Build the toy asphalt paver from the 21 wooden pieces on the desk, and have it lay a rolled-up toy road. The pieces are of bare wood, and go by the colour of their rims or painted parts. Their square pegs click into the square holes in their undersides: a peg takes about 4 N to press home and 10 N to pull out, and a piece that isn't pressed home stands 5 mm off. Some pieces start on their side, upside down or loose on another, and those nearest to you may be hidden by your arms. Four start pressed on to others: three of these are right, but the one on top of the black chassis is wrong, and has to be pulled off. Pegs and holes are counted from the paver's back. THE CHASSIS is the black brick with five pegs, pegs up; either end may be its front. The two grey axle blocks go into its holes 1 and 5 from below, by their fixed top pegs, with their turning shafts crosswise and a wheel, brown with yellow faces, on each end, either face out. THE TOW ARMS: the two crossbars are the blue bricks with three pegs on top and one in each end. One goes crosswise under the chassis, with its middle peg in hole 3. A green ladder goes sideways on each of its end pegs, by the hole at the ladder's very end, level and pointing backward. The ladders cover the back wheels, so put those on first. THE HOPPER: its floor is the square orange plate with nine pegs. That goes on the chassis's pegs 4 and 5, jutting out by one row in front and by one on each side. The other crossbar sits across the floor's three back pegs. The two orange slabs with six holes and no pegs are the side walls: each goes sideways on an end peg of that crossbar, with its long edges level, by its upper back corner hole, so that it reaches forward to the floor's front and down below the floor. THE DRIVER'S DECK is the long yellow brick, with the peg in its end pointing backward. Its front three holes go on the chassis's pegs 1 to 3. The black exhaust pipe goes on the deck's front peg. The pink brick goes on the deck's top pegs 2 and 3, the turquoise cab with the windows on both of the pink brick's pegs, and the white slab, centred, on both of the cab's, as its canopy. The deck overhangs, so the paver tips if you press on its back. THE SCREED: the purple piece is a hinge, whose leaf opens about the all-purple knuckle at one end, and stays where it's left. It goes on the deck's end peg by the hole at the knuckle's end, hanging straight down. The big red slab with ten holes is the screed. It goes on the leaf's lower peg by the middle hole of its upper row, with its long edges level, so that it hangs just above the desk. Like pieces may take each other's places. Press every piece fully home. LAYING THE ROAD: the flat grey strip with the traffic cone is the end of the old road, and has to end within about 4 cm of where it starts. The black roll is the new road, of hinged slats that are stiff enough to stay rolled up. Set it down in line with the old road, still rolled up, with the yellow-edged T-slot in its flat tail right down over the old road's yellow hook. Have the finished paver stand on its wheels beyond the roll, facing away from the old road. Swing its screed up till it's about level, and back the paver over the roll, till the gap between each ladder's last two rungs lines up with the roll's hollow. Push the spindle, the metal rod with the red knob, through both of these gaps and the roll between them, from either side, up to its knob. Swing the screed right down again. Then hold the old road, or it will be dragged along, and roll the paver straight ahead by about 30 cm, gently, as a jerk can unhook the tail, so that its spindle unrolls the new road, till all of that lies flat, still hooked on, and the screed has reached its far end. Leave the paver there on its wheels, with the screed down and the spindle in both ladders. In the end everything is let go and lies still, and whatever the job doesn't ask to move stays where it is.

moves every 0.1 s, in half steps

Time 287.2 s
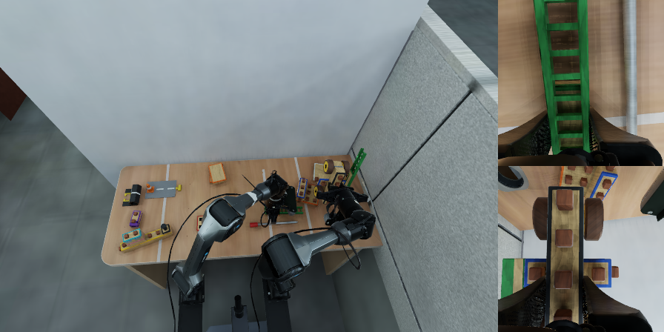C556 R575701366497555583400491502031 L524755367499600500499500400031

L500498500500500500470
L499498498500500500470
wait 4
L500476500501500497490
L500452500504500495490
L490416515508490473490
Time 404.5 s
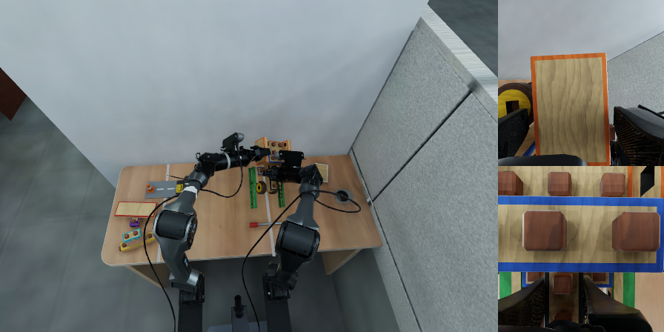C556 R521715391449569552586544525031 L512697400582534546551419469083

R504502500496508502490 L500496500
R510502501497510504490 L498492501
R510502501497510504490 L499492503
R507502501498506501490 L499490503
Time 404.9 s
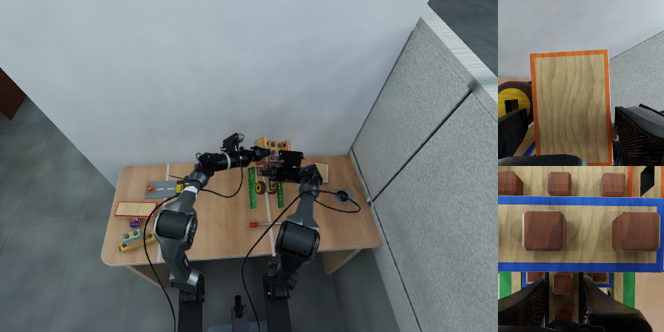C556 R520715391449569552586546524031 L512697400582535545551419470084

R504502500 L499492503
R504502500 L498492501
R504502500 L478486489
L458480477
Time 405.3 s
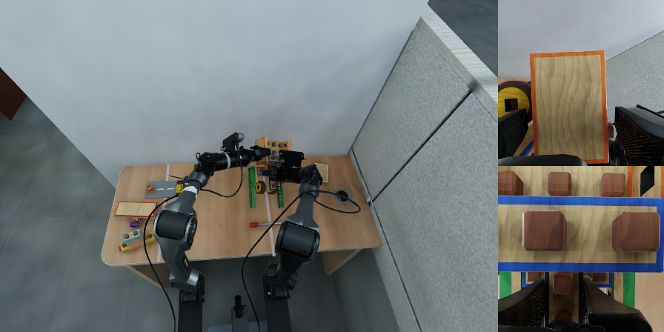C556 R521715391450569552586546522031 L511695399582534545550419470084

L419482455498494508500
L390496439493488517500
R488508500495510496490 L372520428485480531500
R477516499488518491490 L370540425480476543500
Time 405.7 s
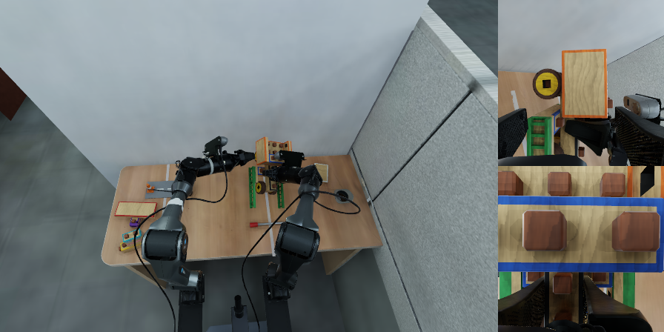C556 R521715391451569553587546521031 L497692391577540549557422474084

R460526501481528485490 L368554424478472548500
R448532501476534481490 L367560422477470549500
R448534501475536479490 L365560423477470549500
R454532502477538478490 L365560423475468550500
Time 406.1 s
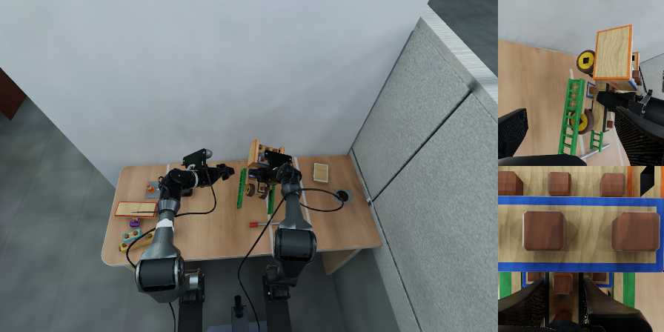C556 R511721390468582548592538497031 L474700377553566553580440494084

R458528507479538477490 L362558422475468550500
R458524516480538477490 L362556422476468552500
R451526520478542473490 L361556421478468551500
R443530517475546470490 L361554421478468551500
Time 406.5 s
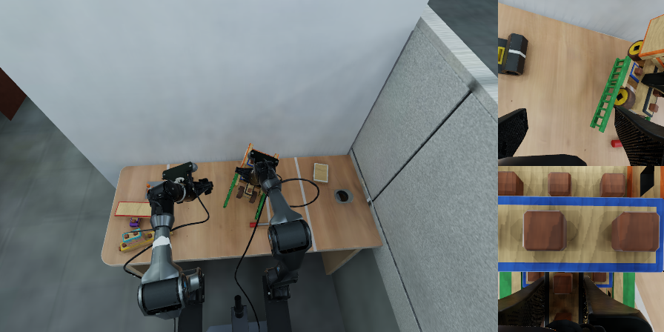C556 R504726389485590540593527474031 L455706366527582551592462512084

R434542513467552465490 L360554419478468551500
R428550510464558463490 L360552419477470549500
R452556508477542469490 L383544431480474543500
R482558505490522478490 L406534444484480534500
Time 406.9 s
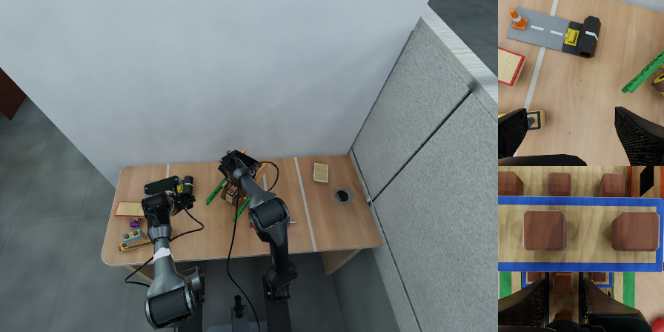C556 R490736389509597520584503445031 L433714353494591541595492532084

R506536506500506487490 L443522467491488521500
R516516512503500489490 L471512484497494511500
R516504512504498491490 L485506494498496505500
R515504510504498491490 L492504498
